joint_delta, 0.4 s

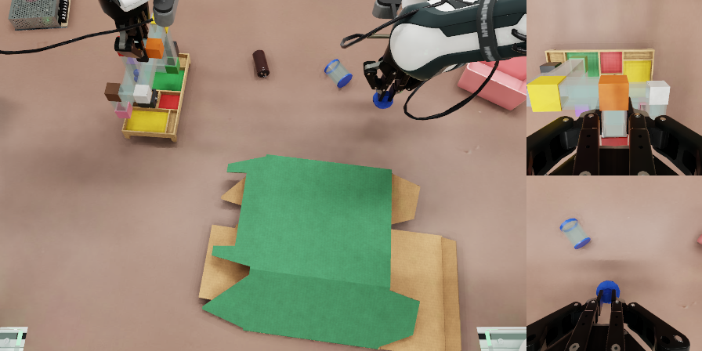R joints 24 20 2 -120 2 140 26, 516 -267 100, -3 3 -100, -3 -100 -3, 17. L joints -18 18 -13 -107 4 125 61, 536 204 210, 0 1 -100, -100 9 0, 24. Camera 20 -6 834, 40 -1 -92, -1 -100 1

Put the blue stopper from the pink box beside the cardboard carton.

R556511514519452496532483 L508514493515500497509476
